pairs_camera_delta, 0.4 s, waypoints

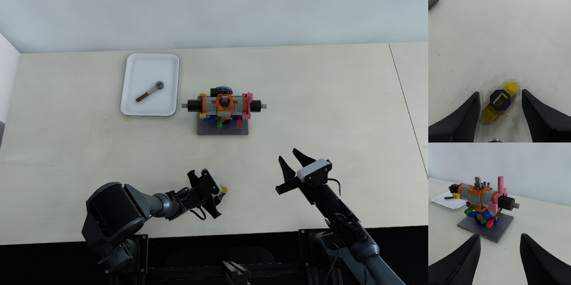R 207 40 825, -44 -73 52, 89 -42 17, 42. L 11 151 976, 60 -11 80, 52 80 -28, 52. Camera 993, 1 -34 -94

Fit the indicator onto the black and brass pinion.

R: position x=+0 y=+0 z=+0 rotation rx=+0.0 ry=+0.1 rz=-0.1 grip=+1 | L: position x=+0 y=+0 z=+0 rotation rx=+0.0 ry=-0.1 rz=+0.4 grip=-40
